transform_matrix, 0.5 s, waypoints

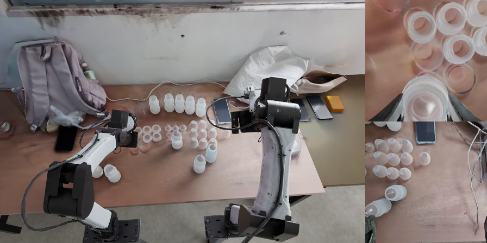R 267 -276 325, 48 -2 -88, 0 -100 2, 98. L 359 174 85, 44 -7 -90, -16 -99 0, 38. Camera -116 -43 933, 55 -2 -83, -5 -100 -1
right matrix: 0.878 -0.001 0.480 0.267 0.009 -1.000 -0.019 -0.276 0.479 0.021 -0.877 0.325; gripper: 0.098
left matrix: 0.887 -0.155 0.435 0.359 -0.139 -0.988 -0.069 0.174 0.441 0.000 -0.898 0.085; gripper: 0.038

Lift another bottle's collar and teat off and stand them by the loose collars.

right matrix: 0.877 -0.001 0.480 0.267 0.009 -1.000 -0.019 -0.276 0.480 0.021 -0.877 0.325
left matrix: 0.901 -0.177 0.397 0.357 -0.162 -0.984 -0.071 0.166 0.403 0.000 -0.915 0.036; gripper: 0.033
